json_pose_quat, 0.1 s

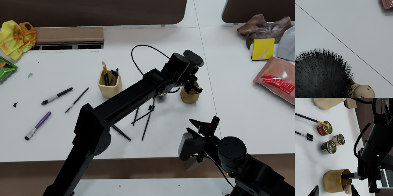R 221 -136 195, 78 49 -39, 53 -19 83, 32. L 443 -173 127, 44 -63 -64, -73 -66 14, 19. Camera -10 7 849, 45 0 -89, -1 -100 0
{"right": {"position": [0.221, -0.136, 0.195], "rotation": [0.150, 0.558, 0.620, 0.530], "gripper": 0.032}, "left": {"position": [0.443, -0.173, 0.127], "rotation": [0.230, 0.840, -0.340, 0.355], "gripper": 0.019}}

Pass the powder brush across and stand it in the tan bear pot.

{"right": {"position": [0.222, -0.138, 0.193], "rotation": [0.150, 0.564, 0.621, 0.524], "gripper": 0.033}, "left": {"position": [0.444, -0.173, 0.119], "rotation": [0.228, 0.843, -0.341, 0.348], "gripper": 0.015}}
